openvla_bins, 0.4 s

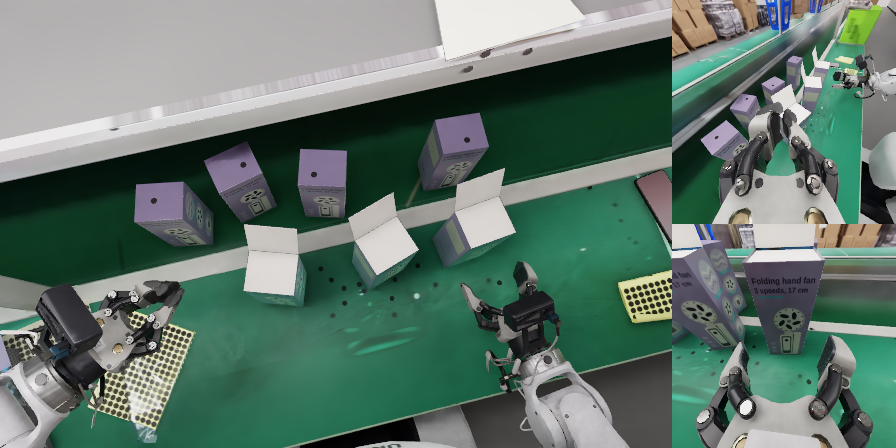R 266 85 810, -35 -85 39, 93 -35 9, 100. L -204 86 596, 75 -60 30, 66 73 -18, 0. Camera 921, 0 -25 -97

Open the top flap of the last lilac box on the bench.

done
